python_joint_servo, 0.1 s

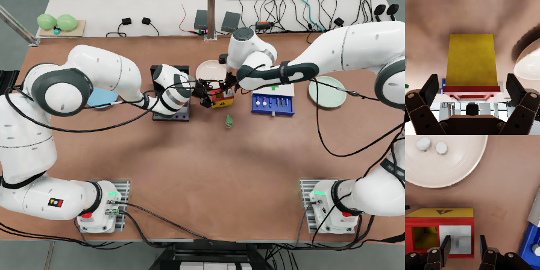R joints 6 43 40 -97 -33 127 51, 517 -96 100, 0 0 -100, 14 -99 0, 44. L joints -10 48 -39 -107 -55 176 -77, 504 -6 65, 10 -66 -74, 99 15 0, 88. Camera -11 32 940, 33 2 -95, -1 -100 -3
right.servo_j([0.105, 0.744, 0.697, -1.692, -0.582, 2.214, 0.883])
right.gripper.move(0.044)
left.servo_j([-0.182, 0.836, -0.672, -1.865, -0.954, 3.070, -1.345])
left.gripper.move(0.088)

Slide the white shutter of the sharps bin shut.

right.servo_j([0.102, 0.744, 0.698, -1.692, -0.581, 2.213, 0.881])
right.gripper.move(0.004)
left.servo_j([-0.182, 0.836, -0.672, -1.865, -0.952, 3.069, -1.351])
left.gripper.move(0.046)
